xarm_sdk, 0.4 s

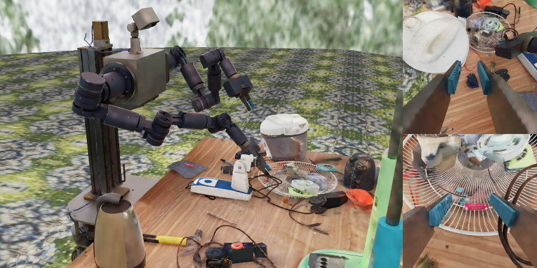R 646 -35 44, 64 11 -76, 18 -98 0, 61. L 506 185 266, 59 -20 -78, -33 -94 0, 26. Camera 950 -1740 846, -32 88 -34, 94 34 0
right.set_servo_cartesian([646.4, -34.6, 43.6, 179.8, -40.9, 10.4])
right.set_gripper_position(564)
left.set_servo_cartesian([505.6, 184.6, 265.5, -179.7, -38.7, -19.3])
left.set_gripper_position(241)

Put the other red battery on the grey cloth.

right.set_servo_cartesian([645.7, -39.1, 43.0, 180.0, -40.5, 9.9])
right.set_gripper_position(566)
left.set_servo_cartesian([505.7, 184.5, 265.7, -179.7, -38.8, -19.3])
left.set_gripper_position(224)
